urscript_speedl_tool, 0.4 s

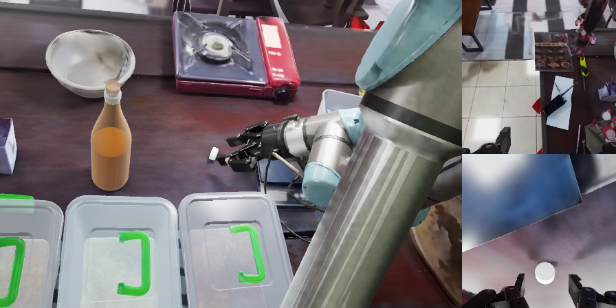R 175 816 622, -65 72 24, -37 -3 -93, 56. L -610 350 287, -7 89 46, 99 0 15, 88. Camera 860, 18 79 59, 98 -22 0

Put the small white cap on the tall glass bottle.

speedl(in_tool([0.000, -0.001, -0.001, 0.01, 0.02, 0.00]), a=5) # right
rq_move(92) # right
speedl(in_tool([0.000, 0.000, 0.000, 0.00, 0.00, 0.00]), a=5) # left
rq_move(0) # left
